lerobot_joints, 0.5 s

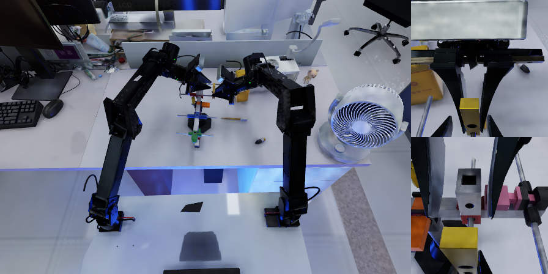R joints 9 124 102 -38 -58 -57, 466 -72 143, 9 87 -48, 99 -11 -2, 16. L joints -21 145 146 -59 61 56, 469 -45 191, -10 -91 -40, -99 11 1, 28. Camera -195 -25 835, 54 0 -84, -3 -100 -1
{"right_j1.pos": 9.5, "right_j2.pos": 123.7, "right_j3.pos": 102.0, "right_j4.pos": -38.2, "right_j5.pos": -58.3, "right_j6.pos": -57.5, "right_grip.pos": 18, "left_j1.pos": -21.0, "left_j2.pos": 144.8, "left_j3.pos": 146.4, "left_j4.pos": -58.8, "left_j5.pos": 60.8, "left_j6.pos": 56.2, "left_grip.pos": 32}

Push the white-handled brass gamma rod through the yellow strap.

{"right_j1.pos": 9.5, "right_j2.pos": 123.7, "right_j3.pos": 102.0, "right_j4.pos": -38.2, "right_j5.pos": -58.3, "right_j6.pos": -57.5, "right_grip.pos": 0, "left_j1.pos": -22.5, "left_j2.pos": 145.7, "left_j3.pos": 146.3, "left_j4.pos": -55.8, "left_j5.pos": 60.1, "left_j6.pos": 53.8, "left_grip.pos": 33}
